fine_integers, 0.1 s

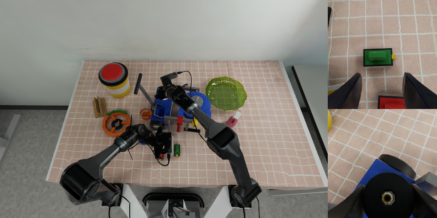R 502 56 131, 58 27 -77, 42 -91 0, 48. L 196 35 114, -3 -54 -84, -100 6 0, 45. Camera -42 36 947, 47 2 -88, 1 -100 -2
50165,5650,13078,-27557,-6060,-10052,4783,19629,3466,11360,18296,-19480,5415,4545

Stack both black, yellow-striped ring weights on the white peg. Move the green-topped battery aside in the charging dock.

50166,5652,12768,-27567,-6090,-10042,466,19088,6144,11909,18414,-20155,4849,4556
